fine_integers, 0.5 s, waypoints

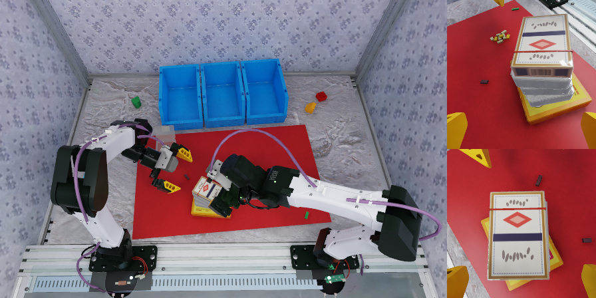R 161 3 148, 30 53 -80, 87 -49 0, 88. L 231 125 114, -24 -84 -48, -92 35 -15, 91. Camera -169 -5 950, 50 0 -86, -1 -100 -1
16116,317,14826,-23359,-13727,-7860,8765,23144,12544,11433,11649,-18564,8690,9097

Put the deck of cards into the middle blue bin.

16833,2819,11981,-23298,-13669,-7899,8174,23144,12544,11433,11649,-18564,8690,8910
